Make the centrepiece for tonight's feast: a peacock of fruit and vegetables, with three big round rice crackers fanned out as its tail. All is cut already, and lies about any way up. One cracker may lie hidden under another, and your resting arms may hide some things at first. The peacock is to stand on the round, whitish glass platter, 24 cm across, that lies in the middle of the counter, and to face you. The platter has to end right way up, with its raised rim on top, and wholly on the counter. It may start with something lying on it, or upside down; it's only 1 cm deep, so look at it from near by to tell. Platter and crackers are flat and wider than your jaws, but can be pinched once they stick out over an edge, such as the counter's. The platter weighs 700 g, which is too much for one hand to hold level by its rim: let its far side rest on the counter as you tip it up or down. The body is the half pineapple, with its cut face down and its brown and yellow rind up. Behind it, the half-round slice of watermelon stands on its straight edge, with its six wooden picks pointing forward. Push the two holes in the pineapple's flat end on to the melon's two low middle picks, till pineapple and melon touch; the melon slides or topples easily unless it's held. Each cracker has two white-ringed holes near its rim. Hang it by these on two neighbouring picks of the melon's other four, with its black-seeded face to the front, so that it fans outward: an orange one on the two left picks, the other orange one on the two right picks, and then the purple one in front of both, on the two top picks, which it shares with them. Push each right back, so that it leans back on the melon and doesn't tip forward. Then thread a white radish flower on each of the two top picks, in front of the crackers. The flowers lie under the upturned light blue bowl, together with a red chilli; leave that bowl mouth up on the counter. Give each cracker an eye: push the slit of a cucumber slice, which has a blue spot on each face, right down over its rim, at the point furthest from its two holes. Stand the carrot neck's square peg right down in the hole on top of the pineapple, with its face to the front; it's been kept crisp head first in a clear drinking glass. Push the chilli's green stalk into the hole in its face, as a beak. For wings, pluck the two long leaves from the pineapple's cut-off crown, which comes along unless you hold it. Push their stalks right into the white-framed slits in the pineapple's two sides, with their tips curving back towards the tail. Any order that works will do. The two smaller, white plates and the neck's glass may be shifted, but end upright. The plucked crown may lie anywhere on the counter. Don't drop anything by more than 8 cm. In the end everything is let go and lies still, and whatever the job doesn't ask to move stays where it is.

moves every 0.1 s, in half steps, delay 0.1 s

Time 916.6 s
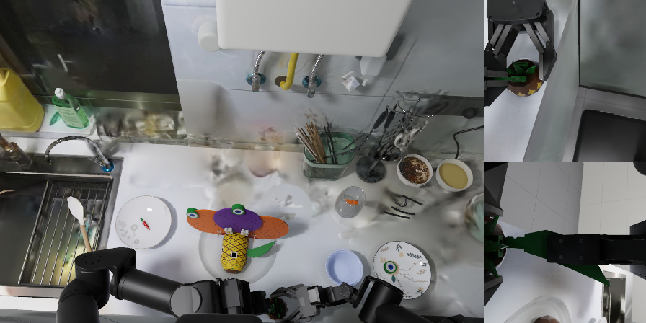C563 R533810286410541485484500599062e622732249 L528794287542590507411543486003e421753293

L495488503
L495486505
L497490505
L499496504
hold
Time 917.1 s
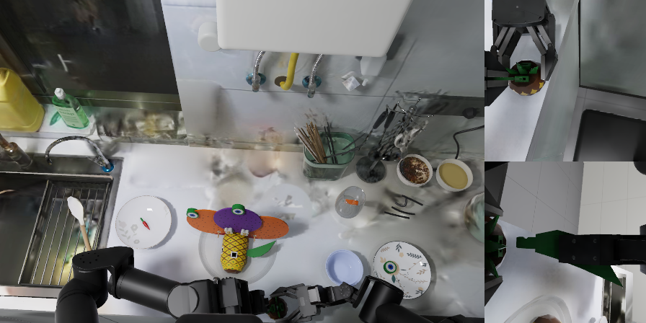C563 R533810287410541485484500599062e623732249 L527792287542590507411543486003e420753294

R500500500500500500519
R500500500500500500519
R500500500500500500516
R498500499500500500505
hold
